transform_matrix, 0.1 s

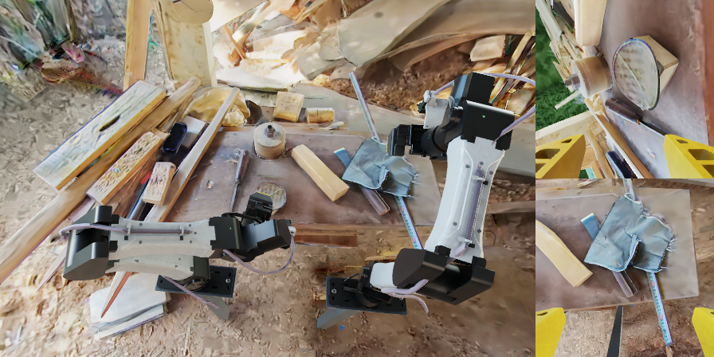R 277 -282 305, 46 -2 -89, -2 -100 2, 94. L 174 73 119, 81 -11 -58, -56 17 -81, 56. Camera -179 33 893, 50 3 -86, 9 -100 2
right matrix: 0.889 -0.016 0.457 0.277 -0.007 -1.000 -0.021 -0.282 0.457 0.015 -0.889 0.305; gripper: 0.094
left matrix: -0.184 -0.561 0.807 0.174 -0.980 0.170 -0.105 0.073 -0.079 -0.810 -0.581 0.119; gripper: 0.056

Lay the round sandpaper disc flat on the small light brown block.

right matrix: 0.889 -0.015 0.458 0.277 -0.006 -1.000 -0.021 -0.282 0.458 0.016 -0.889 0.306
left matrix: -0.173 -0.550 0.817 0.175 -0.984 0.123 -0.126 0.067 -0.031 -0.826 -0.563 0.134; gripper: 0.057
